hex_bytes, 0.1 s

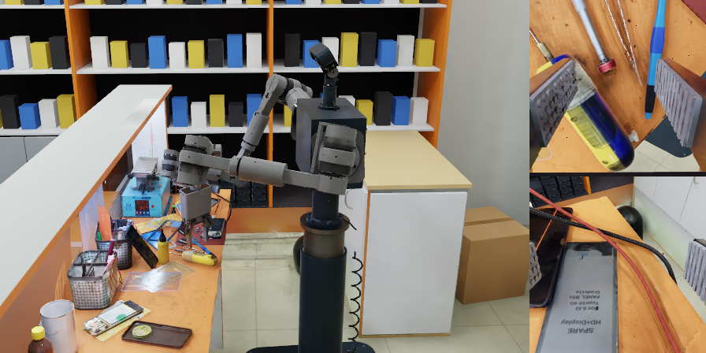R -219 844 2171, 35 48 80, 91 1 -40, 81. L -223 869 1767, -2 99 13, 78 -6 62, 52. Base. Camera 929, 0 34 94, 100 0 0

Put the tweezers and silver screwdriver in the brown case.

80080080080080080000084781481983382E732544800800800
